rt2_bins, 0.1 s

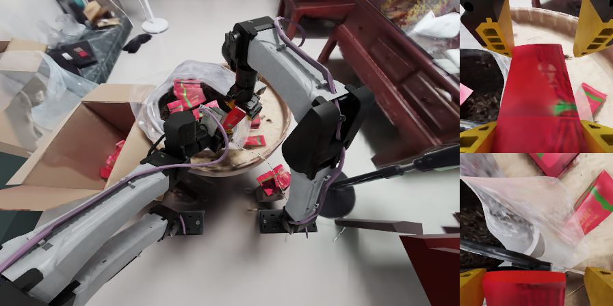R 377 -43 596, 7 -2 -100, -65 -76 -3, 70. L 308 27 594, 70 -60 -39, -65 -76 0, 53. Camera 33 12 990, 41 -2 -91, -2 -100 1

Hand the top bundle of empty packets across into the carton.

0 135 114 126 125 127 144 66 127 148 133 129 131 142 126
